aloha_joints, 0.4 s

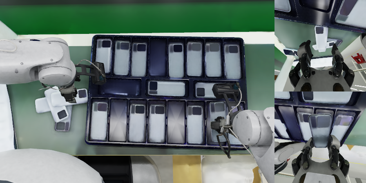R joints -7 21 -18 -121 -4 8 52, 202 -442 95, 10 10 -99, 5 -99 -9, 52. L joints 2 -75 18 -92 8 -2 -74, 315 46 85, -10 10 -99, -98 -18 8, 65. Camera 151 -196 900, 19 3 -98, 0 -100 -3
[0.037, -1.304, 0.312, -1.598, 0.139, -0.032, -1.299, 0.54, -0.123, 0.360, -0.311, -2.119, -0.072, 0.142, 0.910, 0.43]

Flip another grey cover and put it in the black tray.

[-0.016, -1.322, 0.374, -1.597, 0.087, -0.028, -1.248, 0.55, -0.129, 0.266, -0.295, -2.122, -0.071, 0.372, 1.013, 0.34]
